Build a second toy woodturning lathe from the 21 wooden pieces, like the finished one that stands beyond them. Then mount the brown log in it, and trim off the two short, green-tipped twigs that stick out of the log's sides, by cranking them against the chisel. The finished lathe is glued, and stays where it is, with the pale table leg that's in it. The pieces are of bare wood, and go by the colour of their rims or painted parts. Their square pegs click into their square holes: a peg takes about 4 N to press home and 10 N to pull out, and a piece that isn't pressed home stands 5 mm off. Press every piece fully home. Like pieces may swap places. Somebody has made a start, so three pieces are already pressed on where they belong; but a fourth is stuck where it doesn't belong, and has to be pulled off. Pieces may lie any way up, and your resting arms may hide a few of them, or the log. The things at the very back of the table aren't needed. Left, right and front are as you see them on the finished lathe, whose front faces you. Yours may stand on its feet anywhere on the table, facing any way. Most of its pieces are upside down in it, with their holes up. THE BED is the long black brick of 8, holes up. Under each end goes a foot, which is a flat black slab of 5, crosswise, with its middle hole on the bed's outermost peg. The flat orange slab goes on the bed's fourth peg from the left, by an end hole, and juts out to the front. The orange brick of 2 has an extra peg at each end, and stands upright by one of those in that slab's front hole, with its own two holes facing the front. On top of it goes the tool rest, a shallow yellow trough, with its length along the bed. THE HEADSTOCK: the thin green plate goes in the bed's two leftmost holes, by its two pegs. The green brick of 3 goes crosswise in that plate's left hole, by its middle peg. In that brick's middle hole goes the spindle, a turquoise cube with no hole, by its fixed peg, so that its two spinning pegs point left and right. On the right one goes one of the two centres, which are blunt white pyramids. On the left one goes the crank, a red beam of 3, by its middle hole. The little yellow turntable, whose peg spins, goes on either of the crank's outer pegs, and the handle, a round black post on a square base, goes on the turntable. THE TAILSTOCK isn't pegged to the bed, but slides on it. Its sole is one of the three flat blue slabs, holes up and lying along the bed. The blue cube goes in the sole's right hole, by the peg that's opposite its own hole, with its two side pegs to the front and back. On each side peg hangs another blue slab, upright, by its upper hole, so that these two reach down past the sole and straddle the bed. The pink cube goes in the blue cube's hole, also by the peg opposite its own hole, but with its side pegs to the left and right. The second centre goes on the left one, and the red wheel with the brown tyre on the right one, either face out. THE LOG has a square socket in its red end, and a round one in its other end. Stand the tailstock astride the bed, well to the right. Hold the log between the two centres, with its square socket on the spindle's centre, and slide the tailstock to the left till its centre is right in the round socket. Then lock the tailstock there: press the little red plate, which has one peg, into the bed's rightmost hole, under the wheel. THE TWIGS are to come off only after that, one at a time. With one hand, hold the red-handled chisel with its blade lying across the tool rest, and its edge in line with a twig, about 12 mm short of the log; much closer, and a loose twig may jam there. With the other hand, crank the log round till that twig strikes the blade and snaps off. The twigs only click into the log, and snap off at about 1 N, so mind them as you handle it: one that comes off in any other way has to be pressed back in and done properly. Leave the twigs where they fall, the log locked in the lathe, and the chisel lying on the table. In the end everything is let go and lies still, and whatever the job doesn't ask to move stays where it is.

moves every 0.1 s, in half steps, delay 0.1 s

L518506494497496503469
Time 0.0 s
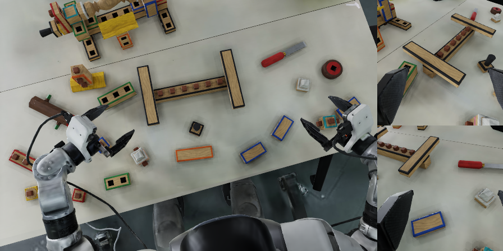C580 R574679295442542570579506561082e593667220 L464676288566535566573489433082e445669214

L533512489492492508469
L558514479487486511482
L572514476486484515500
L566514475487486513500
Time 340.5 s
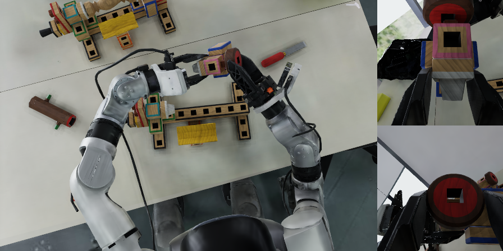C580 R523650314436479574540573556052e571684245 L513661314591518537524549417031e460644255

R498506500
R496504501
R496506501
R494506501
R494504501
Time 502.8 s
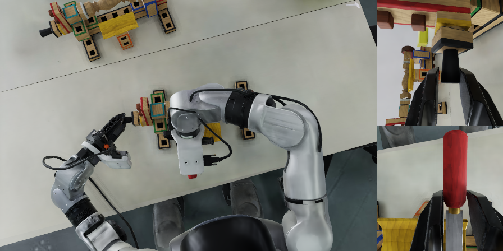C580 R503685268504592460401499489020e543628276 L464691292555526579505594466018e456681220

R506504501
R506504501
R504504501
R506504501
R504504501
R504504501
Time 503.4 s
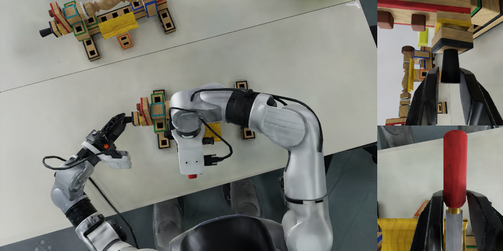C580 R503685268503592460401499489020e543628276 L464691292555526579505594466018e456681220

R504504501
R504504501
R502504500 L500506502
R502504500 L500510502
R502504500 L499510506
R502504500 L498510508
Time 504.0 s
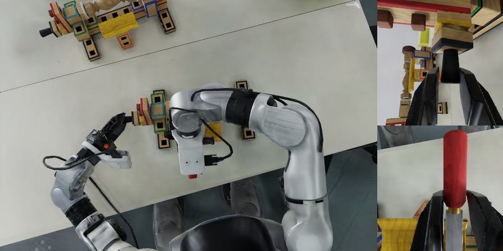C580 R503685268503592460401498488020e543628276 L464691292555525579505594467018e456681221

R502504500 L497508512
R502504500 L497508514
R502504500 L498506516
R502504500 L498502518
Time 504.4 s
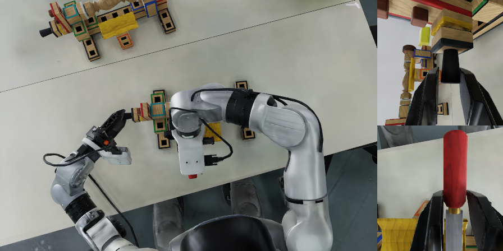C580 R503685268503592460401498488020e543628276 L464692294555524580506594467018e456680223

R502504500 L496498518
R502504500 L495496519
R502504500 L496492518
R502504500 L496490518
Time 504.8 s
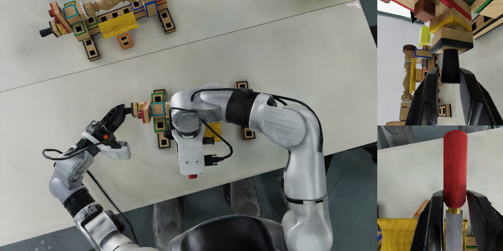C580 R503685268503592460401498488020e543628276 L464690298556525579505594466018e455678227

L496484516
L496480516
L495476513
L495472511
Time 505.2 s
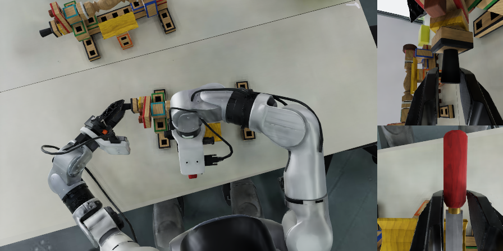C580 R503685268503592460401498488020e543628276 L463689300556528578504593464018e455677228

L496468509
L496462507
L497460505
L498460501
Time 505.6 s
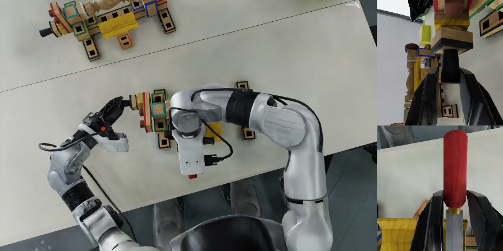C580 R503685268503592460401498488020e543628276 L463685301555527579505593464018e455677229

L499466498
L499470494
L500476492e489496485
L500478490e490496483
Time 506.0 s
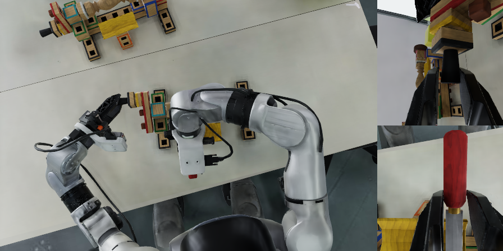C580 R503685268503592460401498488020e543628276 L463680300555526579505594466018e454677228

L501480486
L499482485
L500484484
L500486482
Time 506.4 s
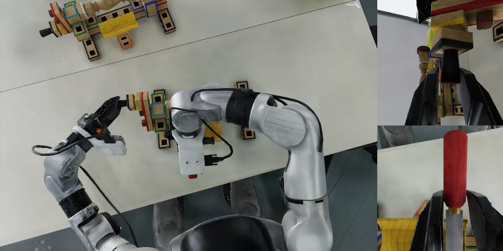C580 R503685268503592460401498488020e543628276 L464677298556526579505594466018e453677224

L499488479
L499490479
L499494479
L498496481
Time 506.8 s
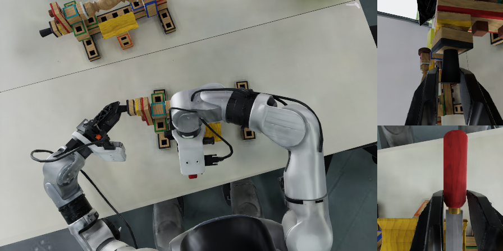C580 R503685268503592460401498488020e543628276 L464675294556526579505594466018e453678222

L497496487
L498498489
L497500487
L497500487
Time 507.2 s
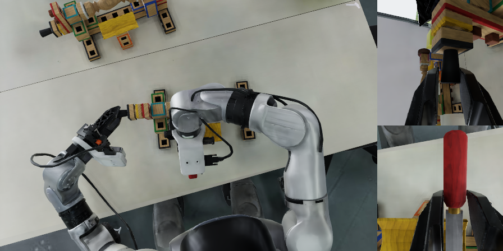C580 R503685268503592460401498488020e543628276 L464675292556526579505594466018e453679219

L497502487
L497504487
L498502491
L497500497
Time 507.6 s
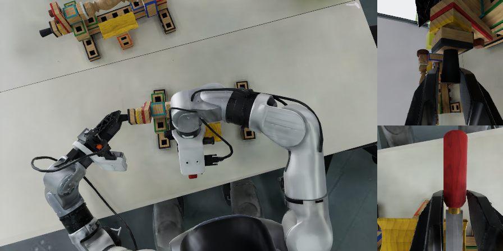C580 R503686268503592460401498488020e543628276 L465676289556526579505594466018e454679217

L496498499
L496498499
L496498501
L496498501
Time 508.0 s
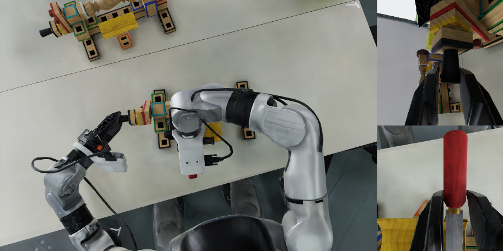C580 R503686268503592460401498488020e543628276 L465676289556526579504594466018e454679217

L496498501
L496498501
L496498501
L496498501
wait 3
R502498500
R500492500
R516492502
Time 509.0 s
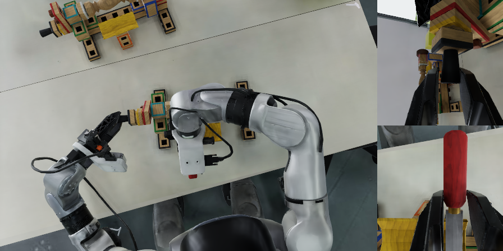C580 R504686268504592460401499488020e544628276 L465676289556526579504594466018e454679217

R530494505
R538494505498500501490
R536496503
R537496501e526482496
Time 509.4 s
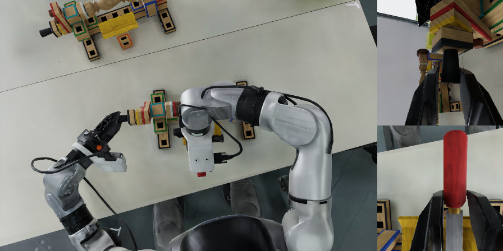C580 R510685269504591459401500489020e548626276 L464676289556526579505594466018e454679217

R533498500e520482494
R525498500
R516498500
R516496502500500502490
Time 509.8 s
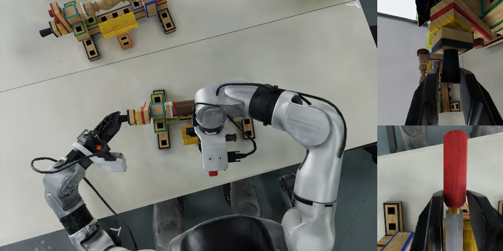C580 R516685269505591459401500489020e552625276 L464676289556526579505594466018e454679217

R514496501
R510496500
R508496502
R510496502
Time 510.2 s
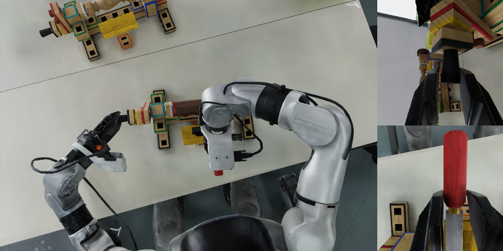C580 R519685270505591458401500489020e555624276 L464676289556526579505594466018e454679217

R506500501
R500504500
R496504499
R496502499
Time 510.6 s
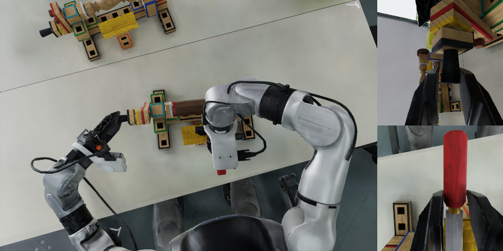C580 R520685270505591459401500489020e555624275 L464676289556526579504594466018e454679217

R496502499
R496502499e490496500
R496502499e490496500
R496502499
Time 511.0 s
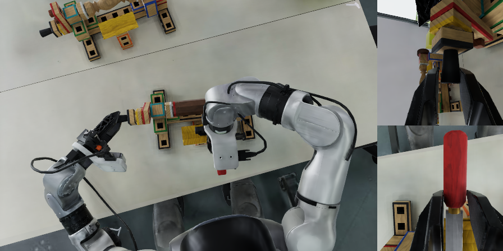C580 R520686270505591459401500488020e555624275 L464676289556526579504594466018e454679217

R496502499
R496502499
R496500499
R492498498
R488496497
R488498497
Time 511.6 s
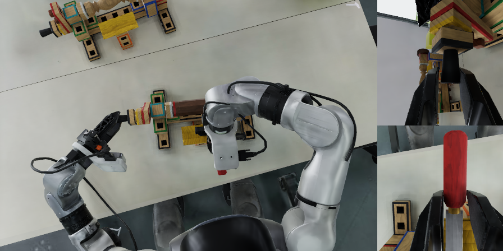C580 R520686270505591459401500488020e555623275 L464676289556526579504594466018e454679217

R490498498
R490498498
R490498498
R490498498
R490498498
R490498498
R490498498
R488496497
R484494496
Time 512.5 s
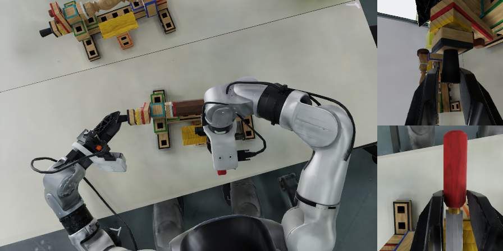C580 R520685270506591459401501488020e554623275 L464676289556526579504594466018e454679217

R486494499
R492494500
R496494501
R498496501
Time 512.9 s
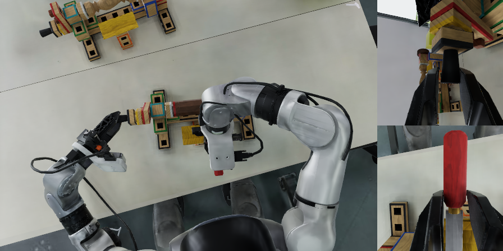C580 R518685270504591458401500489020e553623275 L464676289556526579504594466018e454679217

R498496501
R498494501
R498496500
R498496500
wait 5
R502502500
R504502501
R504502501
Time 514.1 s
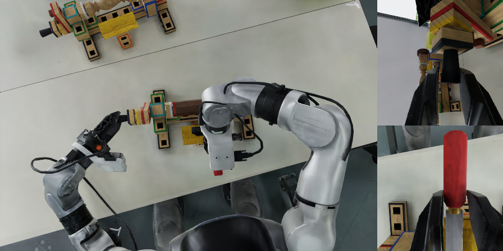C580 R518685270504591458401499489020e554623275 L464676289556526579504594466018e454679217

R504504501
R504504501
R504504501
R504504501
R504504501
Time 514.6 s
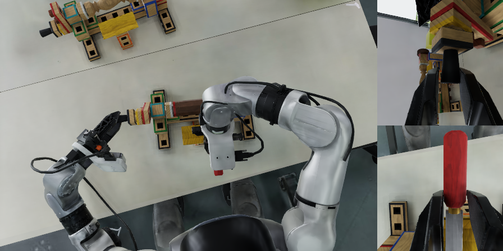C580 R518685270504591459401499489020e554623275 L464676289556526579504594466018e454679217

hold
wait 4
R502502500
R504502501
R502502500
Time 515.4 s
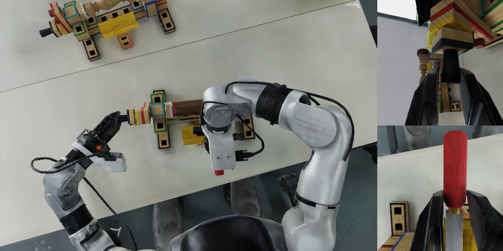C580 R519685270504591459401499489020e554623275 L464676289556526579504594466018e454679217

hold
hold
hold
R500502498
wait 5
L500500498
L500498498
L501500496
L502502492
L501506488
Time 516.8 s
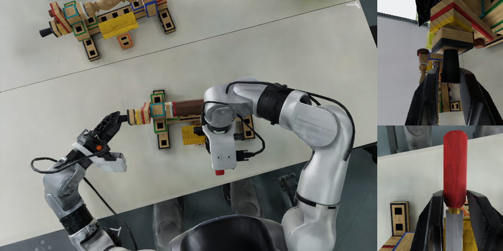C580 R519685270504591459401499489020e554623275 L464676289555526579505594466018e454679216

L501508486
L502514484
L502518484
L503520486
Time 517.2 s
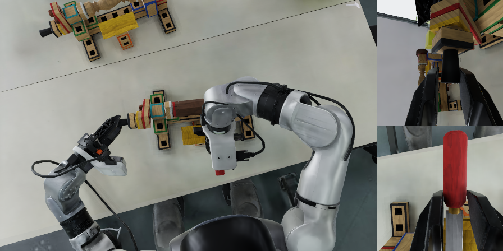C580 R519685270504591459401499489020e554623275 L464677287555525579505594466018e455680214

L503524488
L502528490
L502534492
L501538494
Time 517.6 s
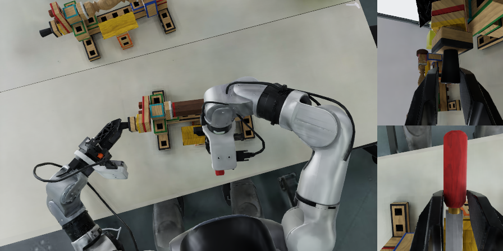C580 R519685270504591459401499489020e554623275 L465679286556523580505595469018e456681213

L501542494493500502490
L502540499494500501490
L502538500
L501536504
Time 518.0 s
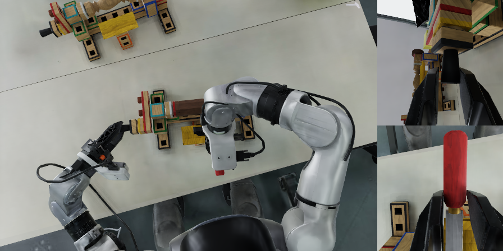C580 R519685270504591459401499489020e554623275 L465685285556525579505594467018e457682214

L501530506
L502528509
L502528511
L501526513
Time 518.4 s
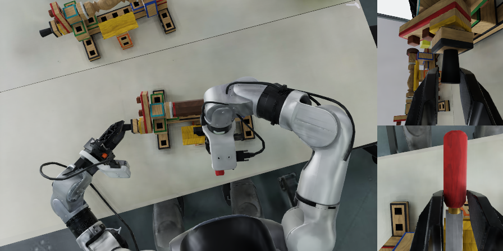C580 R519685270504591459401499489020e554623275 L464688287555525579505594467018e457682216

L501524515
L501522515
L500520516
L500516516
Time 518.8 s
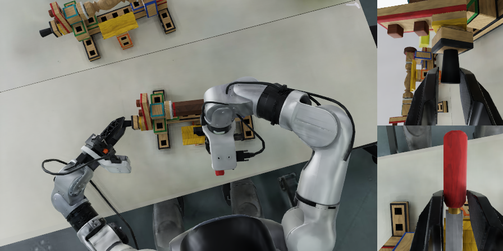C580 R519685270504591459401499489020e554623275 L464690289556525579505594467018e457682219

L500516516
L500512518
L500510516
L502510511
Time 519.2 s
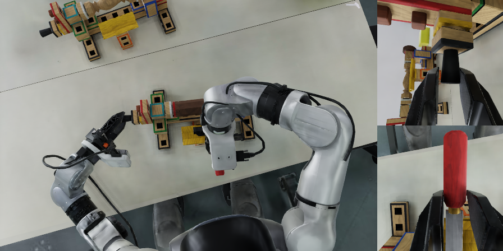C580 R519685270504591459401499489020e554623275 L464691293555525579505594467018e457681223

L502506509
L501504513
L502504511
L502504511
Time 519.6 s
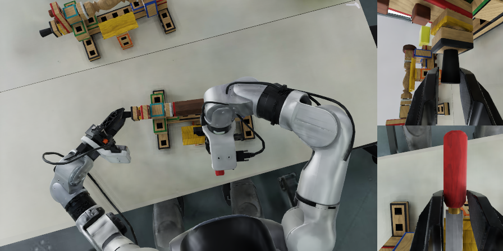C580 R519685270504591459401499489020e554623275 L463691295555525579505594467018e456680225

L502502509e489492502
L502502507e492492500
L503504505
L504504501
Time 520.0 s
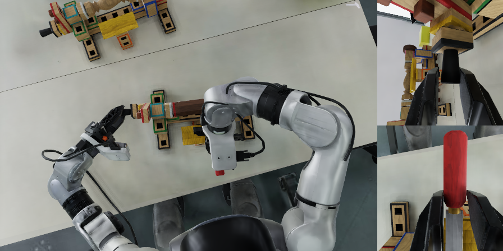C580 R519685270504591459401499489020e554623275 L463691296556525579505594467018e455679225

L504506501
L504504501
L504506499
L504506499
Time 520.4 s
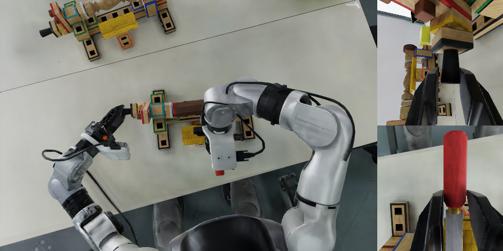C580 R519685270504591459401499489020e554623275 L463691297556525579505594467018e455678225

L502504499
L502504499
L502504499
L502504499
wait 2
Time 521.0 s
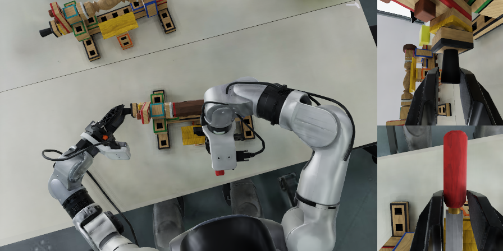C580 R519685270504591459401499489020e554623275 L463691297555525579505594467018e455678225

hold
hold
L500502500500500500524
L500502500500500500524
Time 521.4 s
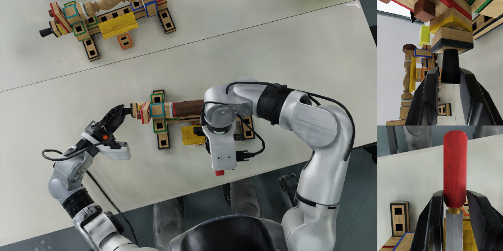C580 R519685270504591459401499489020e554623275 L463691297556526579504594466023e455678225

L500500500500500500518
L498494501
L498494501
L498494501
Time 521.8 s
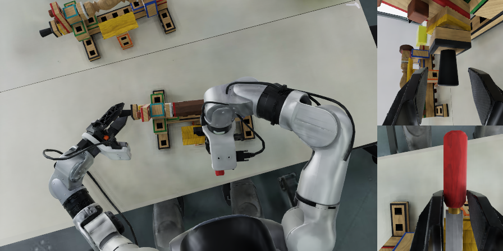C580 R519685270504591459401499489020e554623275 L464692296556527579504594465040e455678225

L498494501
R500498492 L490490489
R502494484 L482488479
R506474477 L469482458
R509452471500502500490 L460478445
R505458481 L471480460
